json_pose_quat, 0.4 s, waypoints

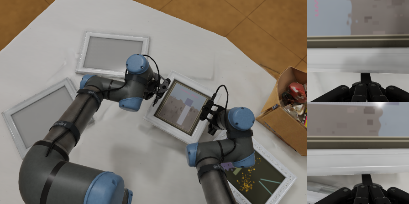R 436 -192 118, 17 14 -98, 96 -23 14, 0. L 501 87 115, 8 -20 -98, -96 23 -13, 1. Camera 125 -14 1148, 30 9 -95, 28 -96 0
{"right": {"position": [0.436, -0.192, 0.118], "rotation": [0.000, -0.776, -0.622, -0.109], "gripper": 0.000}, "left": {"position": [0.501, 0.087, 0.115], "rotation": [0.029, 0.610, -0.785, 0.106], "gripper": 0.001}}

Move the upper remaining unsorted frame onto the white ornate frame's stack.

{"right": {"position": [0.420, -0.212, 0.119], "rotation": [0.002, -0.780, -0.615, -0.114]}, "left": {"position": [0.490, 0.060, 0.117], "rotation": [0.029, 0.602, -0.790, 0.112], "gripper": 0.000}}
